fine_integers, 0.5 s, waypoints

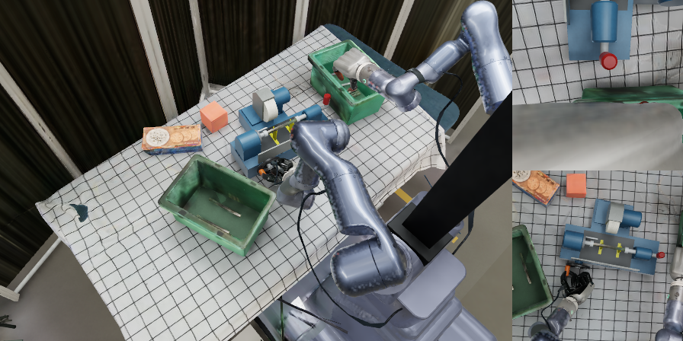R 456 -277 222, 8 -2 -100, 98 -17 9, 36, tips -13 92 122, -28 122 144, -27 72 89, -41 85 76, -54 84 63. L 430 79 66, 74 53 -41, 6 -67 -74, 18, tips 0 100 109, 18 120 135, 22 85 85, 38 88 75, 62 88 84. Camera -26 490 1081, 41 -34 -85, -63 -77 0
45643,-27730,22248,23561,19740,831,3613,-1349,9174,12157,-2843,12196,14428,-2723,7167,8858,-4107,8452,7633,-5428,8394,6273,43003,7855,6632,-21118,3617,-9792,1777,13,10030,10914,1766,11972,13470,2198,8511,8486,3765,8818,7498,6209,8796,8427

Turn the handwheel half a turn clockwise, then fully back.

45631,-27747,22241,23564,19734,811,4265,-1330,9226,12087,-2843,12114,14406,-2723,7167,8858,-4104,8452,7627,-5432,8392,6280,43033,8118,5282,-21107,3621,-9796,0,18,10020,10942,1766,11969,13469,2195,8513,8475,3763,8819,7492,6215,8802,8439
